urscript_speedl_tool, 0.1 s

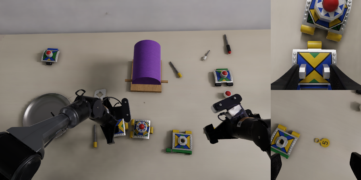R 253 699 205, -13 93 35, 93 0 36, 99. L -93 814 242, 26 96 4, 14 1 -99, 42. Camera 872, -2 90 43, 100 3 0

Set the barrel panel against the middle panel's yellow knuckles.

speedl(in_tool([0.000, 0.000, 0.000, 0.00, 0.00, 0.00]), a=5) # right
rq_move(0) # right
speedl(in_tool([0.005, -0.002, 0.002, 0.00, 0.00, 0.00]), a=5) # left
rq_move(255) # left
